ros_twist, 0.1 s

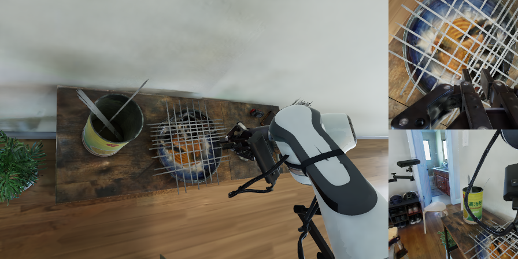R 539 -259 191, 8 28 -96, 79 57 23, 19. Camera 447 197 769, 20 -51 -84, -12 -86 49

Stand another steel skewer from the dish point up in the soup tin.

twist: {linear: {x: 0.063, y: -0.111, z: -0.121}, angular: {x: -0.44, y: 0.32, z: -0.99}}
gripper: {position: 0.019}
